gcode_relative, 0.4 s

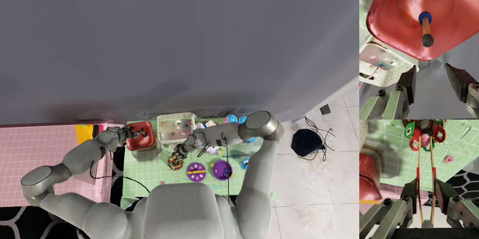R 323 41 180, -18 51 -84, -94 -35 0, 27. L 508 260 205, 46 -32 -83, 57 82 0, 41. Camera 69 -4 1486, 36 0 -93, -4 -100 -1

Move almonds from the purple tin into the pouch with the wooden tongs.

T1 G91 G1 X0.1 Y2.4 Z-28.8 A1.9 B0.6 C-0.4 S15.9
T2 G91 G1 X0.0 Y0.0 Z0.0 A0.0 B0.0 C0.0 S41.7
